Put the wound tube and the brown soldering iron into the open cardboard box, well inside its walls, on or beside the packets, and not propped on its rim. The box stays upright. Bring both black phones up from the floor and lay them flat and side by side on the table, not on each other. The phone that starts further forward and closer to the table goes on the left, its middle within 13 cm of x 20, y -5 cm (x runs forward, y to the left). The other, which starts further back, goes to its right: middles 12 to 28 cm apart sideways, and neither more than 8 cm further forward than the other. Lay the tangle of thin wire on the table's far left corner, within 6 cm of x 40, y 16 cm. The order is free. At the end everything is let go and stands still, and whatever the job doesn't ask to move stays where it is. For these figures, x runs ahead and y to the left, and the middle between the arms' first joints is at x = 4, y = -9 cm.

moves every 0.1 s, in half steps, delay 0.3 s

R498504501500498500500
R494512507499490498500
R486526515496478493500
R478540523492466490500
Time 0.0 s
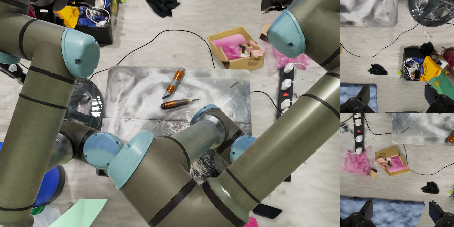C572 R576639370503587549400502502088 L431638374501586551400500502088

R468554529491456487500
R458566535489446485500
R446580536488436481500
R435590538487428478500
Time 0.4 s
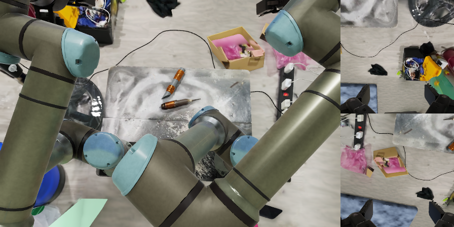C572 R573644373499589546401506487088 L431638374501586551400500502088

R423600535487422478500
R412608530487416478500
R400614521489412479500
R390618512489406477500
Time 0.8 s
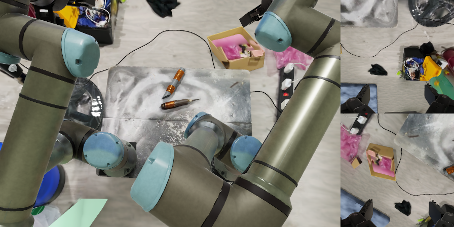C572 R563659379493592538416515448088 L431638374501586551400500502088

R385620500489404477500
R382624487489404477500
R383622475491404479500
R385620463492406482500
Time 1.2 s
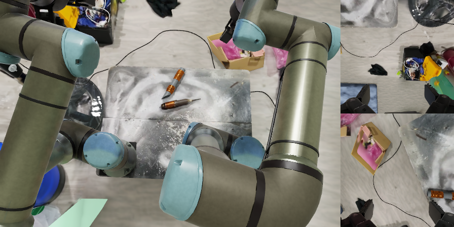C572 R544680383488596525461519410088 L431638374501586551400500502088

R392612455492408484500
R400606444492412484500
R410598441492416484500
R421590437493424486500
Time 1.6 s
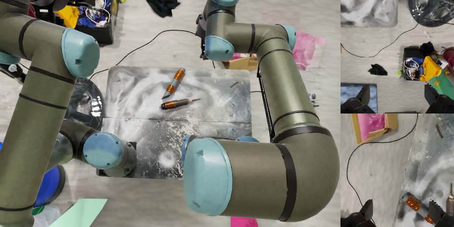C572 R523702378490599512523514404088 L431638374501586551400500502088

R432578440495432488500
R446566445494442490500
R460552453496454493500
R472538464495466495500
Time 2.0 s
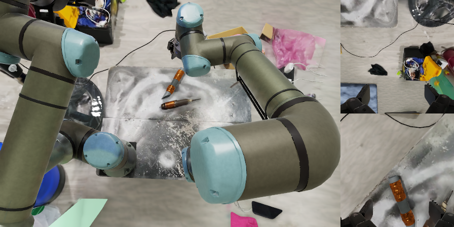C572 R507720367496600504569506428088 L431638374501586551400500502088

R483524477499480498500
R492510492499490498500
hold
hold
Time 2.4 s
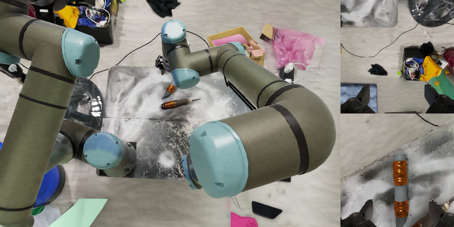C572 R499729359500600500587500450088 L431638374501586551400500502088

hold
hold
R503508503500500500489
R505514503500500500489
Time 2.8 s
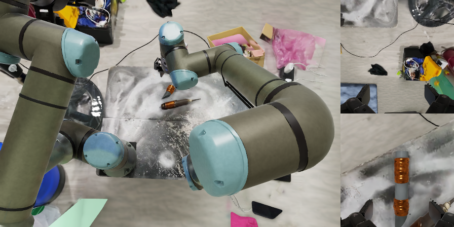C572 R499730358500600500588500452088 L431638374501586551400500502088

R509520506500502500478
R509520506500502500488
R509520506500502500477
R509520504500500500488
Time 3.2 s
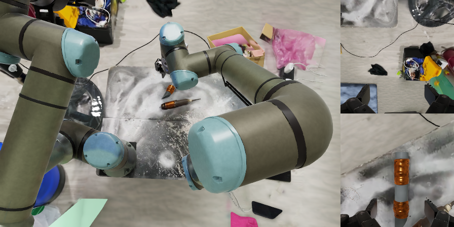C572 R499731359500600500588500452076 L431638374501586551400500502088

R505522503500500500488
R504522501
R500524498
R500522498
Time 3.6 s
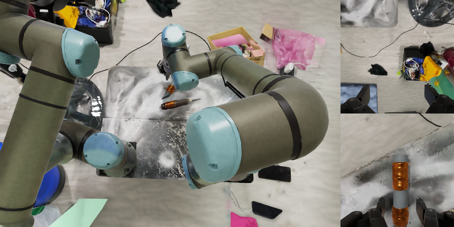C572 R501735360500600500588500452053 L431638374501586551400500502088

R500524500
R500524500
R500522498
R500518498
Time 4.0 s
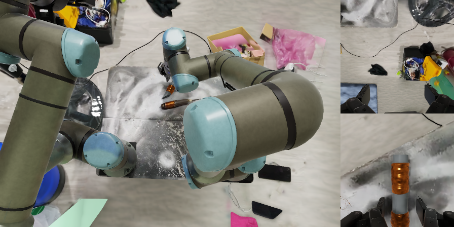C572 R501739360500600500588500452053 L431638374501586551400500502088

R500512498
R500510500
R500504500500500500460
R500502498500500500460
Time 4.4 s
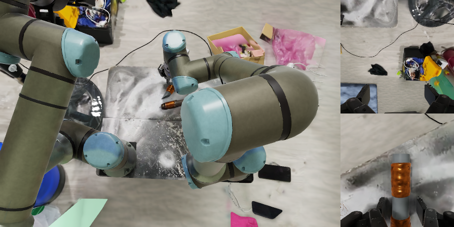C572 R501742360500600500588500452053 L431638374501586551400500502088

R500500498500500500460
R500500498500500500467
R500488500500500500469
R500478500500500500469
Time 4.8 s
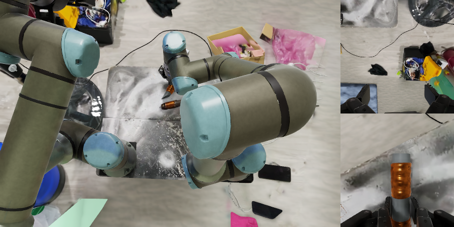C572 R501743360500600500588500452032 L431638374501586551400500502088

R500468502500500500469
R500470502
R500468502
R500470500
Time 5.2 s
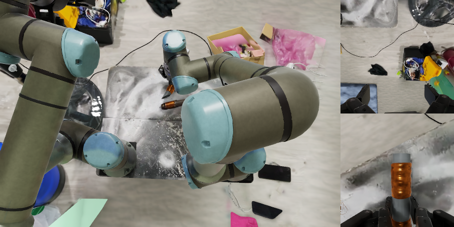C572 R501741360500600500588500452032 L431638374501586551400500502088

R500468500
R500470502
R500480502
R500490502
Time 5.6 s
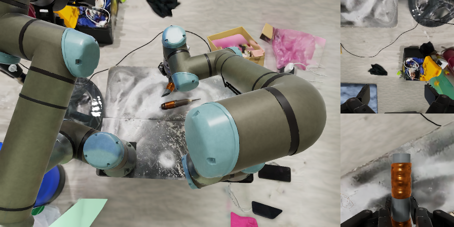C572 R501735360500600500588499452032 L431638374501586551400500502088

hold
hold
hold
hold
